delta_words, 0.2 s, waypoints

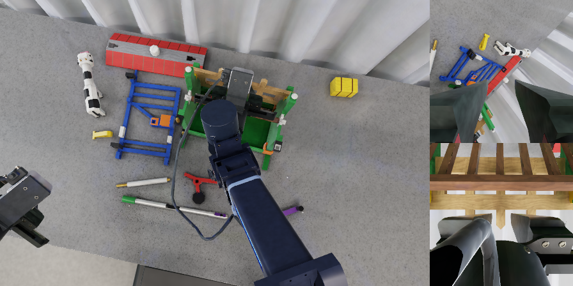R 61 596 264, 23 39 89, -97 0 25, 29. L -331 510 37, -1 76 65, -56 -55 62, 34. Camera 768, 1 98 21, 100 -1 0

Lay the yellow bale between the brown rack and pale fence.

R up 15 near 11 tipnear 1 open 23 L right 0
